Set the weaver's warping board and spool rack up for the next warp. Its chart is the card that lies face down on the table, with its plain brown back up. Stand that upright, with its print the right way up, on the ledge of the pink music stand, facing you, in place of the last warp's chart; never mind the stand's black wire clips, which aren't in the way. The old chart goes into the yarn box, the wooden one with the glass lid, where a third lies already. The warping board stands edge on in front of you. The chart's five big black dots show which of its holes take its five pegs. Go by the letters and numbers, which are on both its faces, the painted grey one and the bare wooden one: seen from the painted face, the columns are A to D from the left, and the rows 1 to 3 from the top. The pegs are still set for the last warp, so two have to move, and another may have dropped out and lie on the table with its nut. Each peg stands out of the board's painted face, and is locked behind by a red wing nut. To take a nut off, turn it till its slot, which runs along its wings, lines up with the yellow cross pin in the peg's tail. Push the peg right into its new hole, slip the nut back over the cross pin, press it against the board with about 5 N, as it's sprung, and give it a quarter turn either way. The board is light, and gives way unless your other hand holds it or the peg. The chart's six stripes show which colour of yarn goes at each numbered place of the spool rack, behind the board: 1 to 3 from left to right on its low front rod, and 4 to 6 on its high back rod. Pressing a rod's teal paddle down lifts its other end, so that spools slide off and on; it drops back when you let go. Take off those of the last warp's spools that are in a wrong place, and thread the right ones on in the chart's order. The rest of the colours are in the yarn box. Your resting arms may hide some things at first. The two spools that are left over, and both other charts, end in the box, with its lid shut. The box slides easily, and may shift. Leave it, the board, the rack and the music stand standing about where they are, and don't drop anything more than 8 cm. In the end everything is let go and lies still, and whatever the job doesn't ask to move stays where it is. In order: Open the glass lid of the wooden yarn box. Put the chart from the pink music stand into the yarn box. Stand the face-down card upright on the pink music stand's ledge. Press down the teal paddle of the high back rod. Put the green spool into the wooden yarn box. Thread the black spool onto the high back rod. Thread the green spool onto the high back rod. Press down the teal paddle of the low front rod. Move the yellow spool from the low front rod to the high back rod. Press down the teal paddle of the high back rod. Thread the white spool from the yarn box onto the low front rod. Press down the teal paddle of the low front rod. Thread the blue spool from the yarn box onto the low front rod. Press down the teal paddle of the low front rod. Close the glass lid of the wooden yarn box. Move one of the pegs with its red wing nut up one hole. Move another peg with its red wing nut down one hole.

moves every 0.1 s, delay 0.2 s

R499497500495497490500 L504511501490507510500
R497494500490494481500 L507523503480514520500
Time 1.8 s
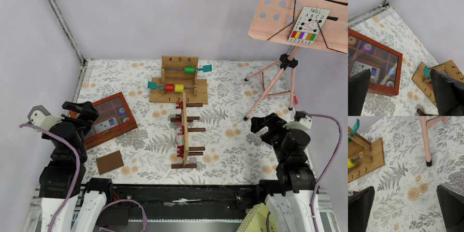C560 R589675344507529596585548480087 L426647339460519590567439543088

R480472507489485473486 L508532507471520528490
R465447515492478470486 L507535509466523531490
R451434521497472469481 L505532508466525531487
R446436522499470468490 L504525507468527530493
R444449519501469468484 L503518505471530528489
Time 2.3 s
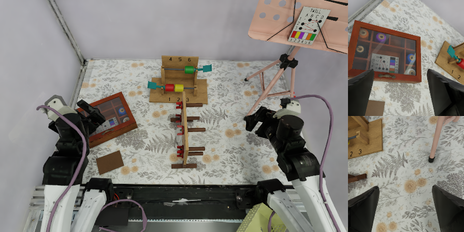C560 R580669347496540591596526493072 L428659342468538587584469544077

R443455517502468468490 L502516505472532527493
R443462516504466468485 L502516504473534525489
R442465515505464469491 L502516504473537523493
R443469516507463470485 L502517504474539520489
R443475517507461471491 L502516504475541518494
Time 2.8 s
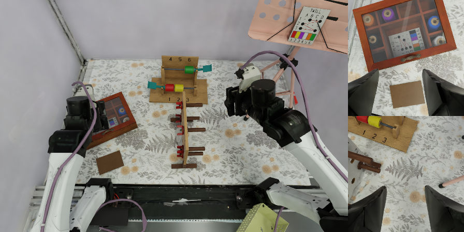C560 R554653357473549583593490536050 L429673345481566573598511516062

R443482518508460472485 L503515505477543515490
R443485518509459473491 L504516505478545512494
R441489517511457475485 L505517505479546508489
R438491515512456476491 L506518505480548505493
R435494514514455479485 L507518506482547500489
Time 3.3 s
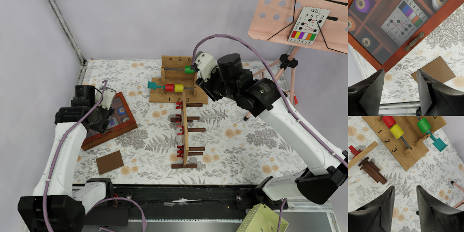C560 R531647367456558569558460571029 L430685346497587549590524463048

R431496514515454481491 L508518507483547497493
R429501512517454484488 L507517507486540494489
R427504511519454486494 L507516507488534492493
R428512506521454488489 L506509505492524492495
R428516503522454490494 L504503504495517493500
